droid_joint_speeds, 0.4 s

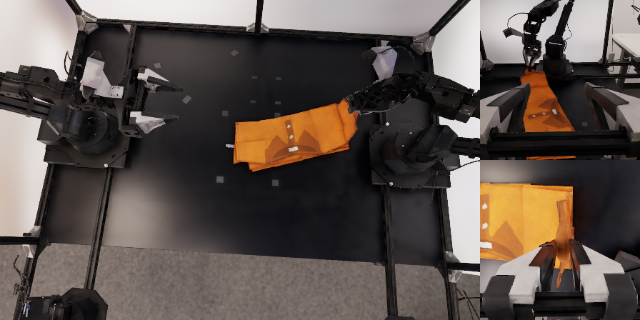R joints -32 -40 61 0 51 41, 108 -292 124, 17 27 -95, 32 -92 -21, 12. L joints -2 -56 70 0 -15 0, -3 173 314, -3 -100 1, -100 3 0, 60. Camera -283 21 928, 26 1 -97, 6 -100 1

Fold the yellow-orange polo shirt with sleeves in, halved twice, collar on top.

[-0.12, 0.03, 0.24, 0.04, -0.31, -0.17, 1.00, 0.00, 0.00, 0.00, 0.00, 0.00, 0.00, 0.00]
